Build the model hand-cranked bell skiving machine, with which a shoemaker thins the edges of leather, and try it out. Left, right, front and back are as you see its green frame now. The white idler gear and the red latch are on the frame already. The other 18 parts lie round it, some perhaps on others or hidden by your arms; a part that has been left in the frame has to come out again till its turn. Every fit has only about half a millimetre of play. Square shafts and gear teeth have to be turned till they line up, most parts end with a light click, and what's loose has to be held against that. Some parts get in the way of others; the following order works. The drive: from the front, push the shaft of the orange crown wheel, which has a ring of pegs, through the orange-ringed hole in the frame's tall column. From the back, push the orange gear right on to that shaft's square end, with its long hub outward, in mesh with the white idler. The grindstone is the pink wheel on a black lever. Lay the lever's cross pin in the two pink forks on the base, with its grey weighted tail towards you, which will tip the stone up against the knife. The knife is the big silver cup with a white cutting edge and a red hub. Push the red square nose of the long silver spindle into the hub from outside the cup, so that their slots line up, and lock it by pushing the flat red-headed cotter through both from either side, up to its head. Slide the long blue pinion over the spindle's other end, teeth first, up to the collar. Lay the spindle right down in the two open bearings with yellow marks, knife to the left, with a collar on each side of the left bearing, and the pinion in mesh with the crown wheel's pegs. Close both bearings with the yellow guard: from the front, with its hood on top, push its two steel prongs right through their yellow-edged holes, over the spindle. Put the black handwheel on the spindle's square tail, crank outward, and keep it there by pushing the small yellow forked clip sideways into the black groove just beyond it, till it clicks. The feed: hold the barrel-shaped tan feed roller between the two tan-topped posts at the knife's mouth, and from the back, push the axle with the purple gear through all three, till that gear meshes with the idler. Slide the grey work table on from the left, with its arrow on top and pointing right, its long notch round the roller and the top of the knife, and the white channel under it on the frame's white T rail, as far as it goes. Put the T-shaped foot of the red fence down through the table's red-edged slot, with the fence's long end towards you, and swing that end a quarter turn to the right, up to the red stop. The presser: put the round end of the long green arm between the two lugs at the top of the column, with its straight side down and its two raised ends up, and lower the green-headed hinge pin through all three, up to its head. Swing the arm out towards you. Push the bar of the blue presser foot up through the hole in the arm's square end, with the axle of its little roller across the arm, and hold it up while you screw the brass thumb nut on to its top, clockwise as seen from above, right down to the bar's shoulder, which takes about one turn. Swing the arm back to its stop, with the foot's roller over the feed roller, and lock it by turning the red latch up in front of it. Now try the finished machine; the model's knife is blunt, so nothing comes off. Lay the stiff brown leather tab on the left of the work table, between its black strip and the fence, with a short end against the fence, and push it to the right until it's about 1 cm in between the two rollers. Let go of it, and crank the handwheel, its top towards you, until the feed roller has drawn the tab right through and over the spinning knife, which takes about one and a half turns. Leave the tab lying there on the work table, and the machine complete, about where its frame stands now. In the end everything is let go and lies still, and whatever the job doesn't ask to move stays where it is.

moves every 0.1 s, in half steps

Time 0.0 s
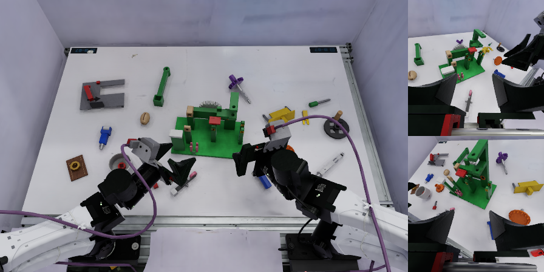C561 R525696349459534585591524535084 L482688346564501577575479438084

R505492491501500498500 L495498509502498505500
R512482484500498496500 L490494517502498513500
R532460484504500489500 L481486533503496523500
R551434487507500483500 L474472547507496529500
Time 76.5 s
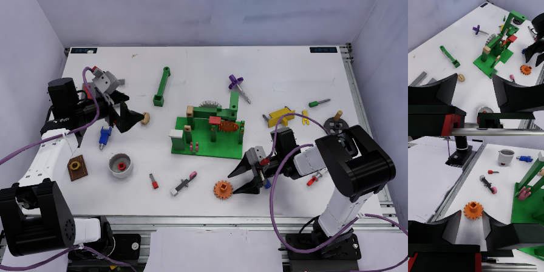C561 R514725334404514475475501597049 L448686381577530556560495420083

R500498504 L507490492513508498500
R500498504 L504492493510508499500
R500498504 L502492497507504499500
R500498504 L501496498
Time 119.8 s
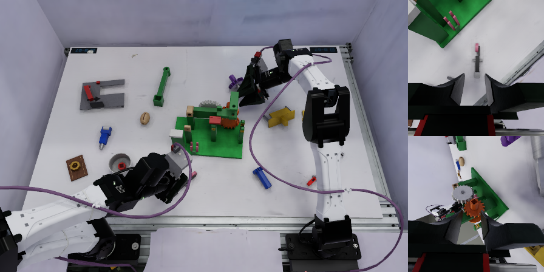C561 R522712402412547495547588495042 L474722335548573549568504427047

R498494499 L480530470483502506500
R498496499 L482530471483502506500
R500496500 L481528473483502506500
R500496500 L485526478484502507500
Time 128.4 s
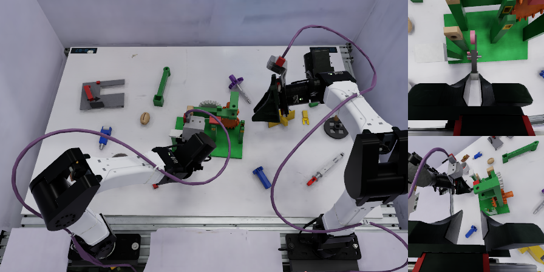C561 R529685372406533507521541589042 L487724360511570570599501484018

R479556463546482503500 L497490510505490498490
R482566455537484503500 L497490510505490498490
R475566454537484503500 L498490508505492498490
R472568459539484504500 L499492506504494500490
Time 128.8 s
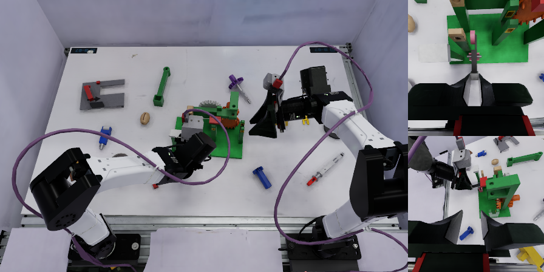C561 R527692363405532506515526595042 L486723360509569572599501487018

R472570459536486502500 L500494504
R465572460533488502500 L503494502
R460570466536490502500 L504496500
R468558480527494501500 L504496500
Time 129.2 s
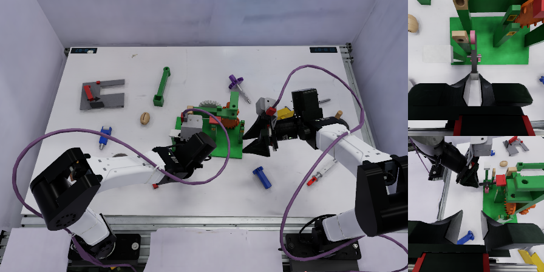C561 R521700353404529502505512599042 L485723361508568573599501489018

R468554484522500501500 L503498499
R469546494521504500500
R472548489514506499500
R470542488512506500500
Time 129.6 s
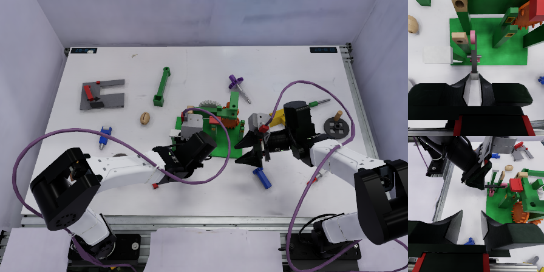C561 R516704349404526500501504600042 L486722361508568573599500489018

R478534494509508500500
R482532495508510502500
R484530496506510501500
R488528498504510500500
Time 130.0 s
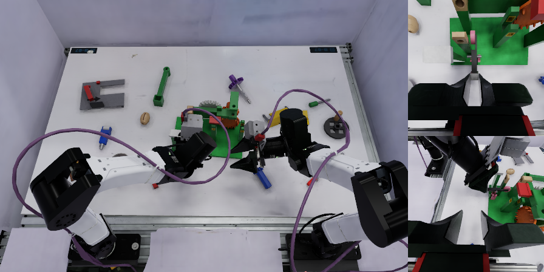C561 R513706346403524501501500600042 L486723361508568573599501489018

R492526502503510499500
R495524502501510498500
R494526499501510498500
R495528493501508498500
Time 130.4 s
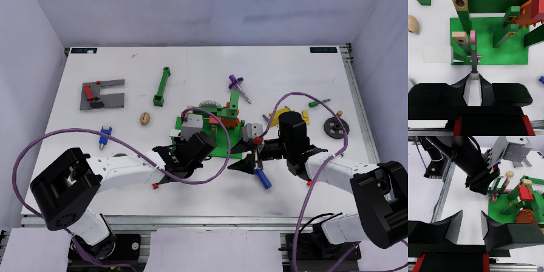C561 R511706345403522502501497600042 L485723361508568573599501489018

R495530493501508498500
R500530500499510497500
R502528505497510496500
R503526506497510496500
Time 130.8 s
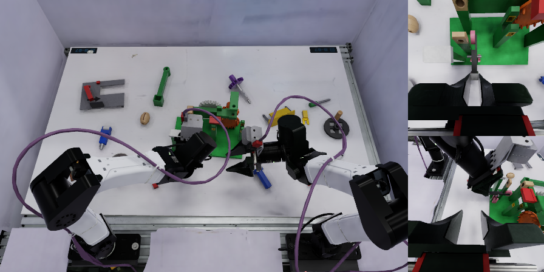C561 R510706344402521502501496600042 L485723361508568573599501489018

R503528506497510496500
R504528505496508495500
R504526505496508495500
R502520505496506495500
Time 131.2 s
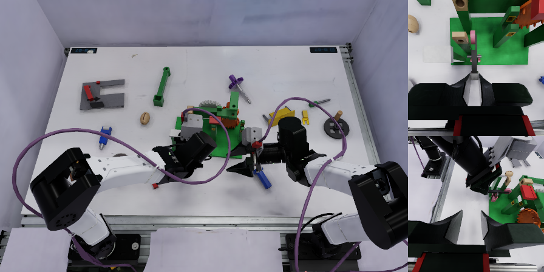C561 R511707344403522505504496600042 L485723361508568573599501489018

R501518503
R500512500
R501506498
hold
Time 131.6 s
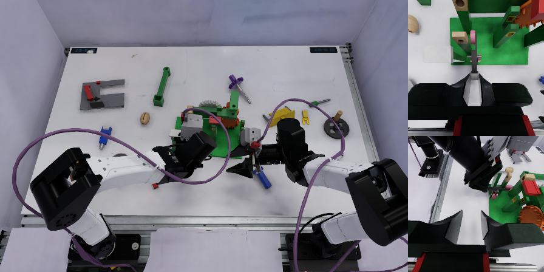C561 R511710345403524506506498600042 L485723361508568573599501489018

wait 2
L500510496
L499518493499502502490
L500518491
L499516493
L499512493
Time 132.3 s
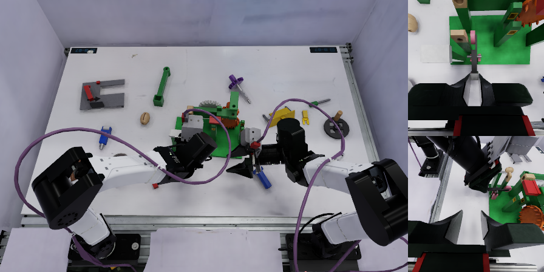C561 R511710345403524506506498600042 L485724361507568573599502489018

L499510493
L499510493
L499510493
L498512492
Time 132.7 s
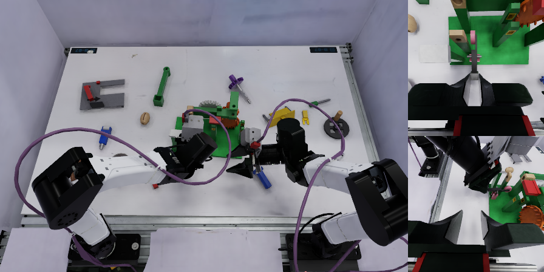C561 R511710345403524506506498600042 L486724361508568573599501488018

L498510495501500498490
L502506501502500497490
L504502505
L506500506
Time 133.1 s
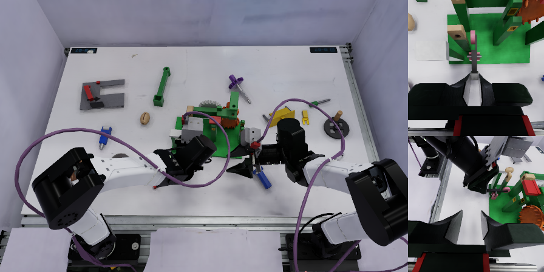C561 R511710345403524506506498600042 L486725360509568573599500488018

L503502504
hold
L498504499
L498504499
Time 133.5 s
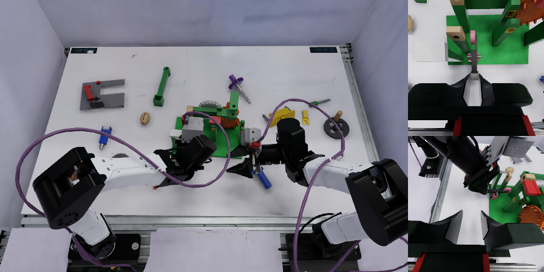C561 R511709345403524506506498600042 L486725361509567574599500488018

L497504501
L497504501
L499504502
L500504500
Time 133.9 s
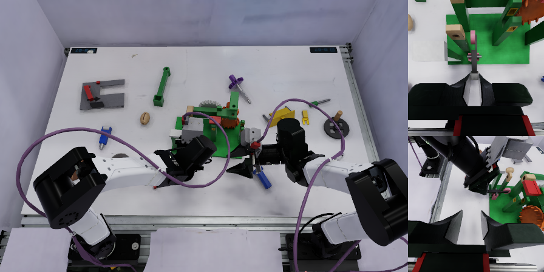C561 R511709344403524506505498600042 L486726361509567573599500488018

hold
L499502502
L499502502
hold
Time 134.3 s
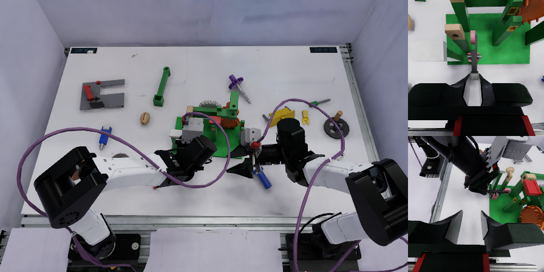C561 R511710344403524506505498600042 L486726361509567573599500488018

L497504501
hold
L500504500
L500504500
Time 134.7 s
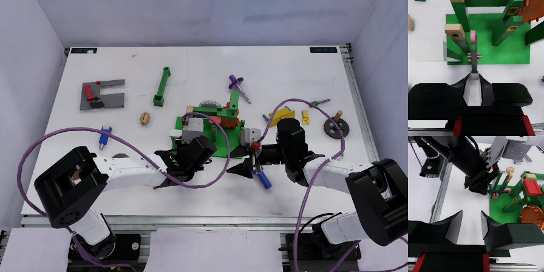C561 R511710344403524506505498600042 L486726361509567574599500488018

L500506500
L497506501
L500508500
L500508500
L501508498
L500506500
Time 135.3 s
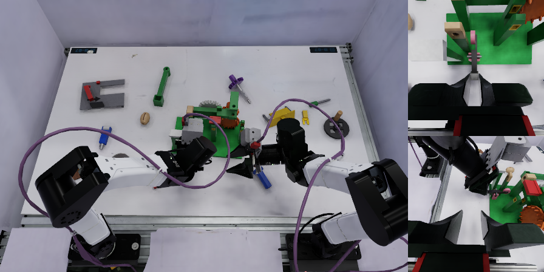C561 R511710344403524506505498600042 L486727361508567574599500488018

L500504500
L502504501
hold
L503502499
